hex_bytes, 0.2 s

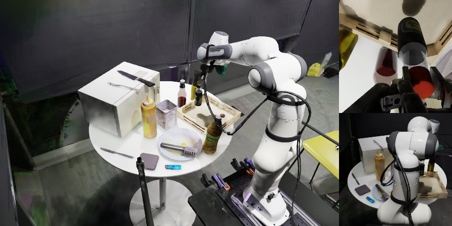R 185 802 1269, -23 97 10, -33 1 -94, 29. Camera 1031, 0 63 78, 100 0 0

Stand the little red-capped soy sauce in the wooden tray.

8596C37E38167FC822FFE
